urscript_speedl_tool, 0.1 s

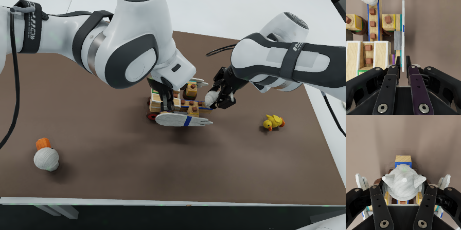R 239 603 457, -27 96 0, 3 0 -100, 57. L 82 540 371, 30 96 2, 2 1 -100, 12. Camera 714, 14 84 53, 99 -16 0

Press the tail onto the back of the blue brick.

speedl(in_tool([0.000, 0.000, 0.000, 0.00, 0.00, 0.00]), a=5) # right
rq_move(205) # right
speedl(in_tool([0.000, 0.000, 0.000, 0.00, 0.00, 0.00]), a=5) # left
rq_move(219) # left
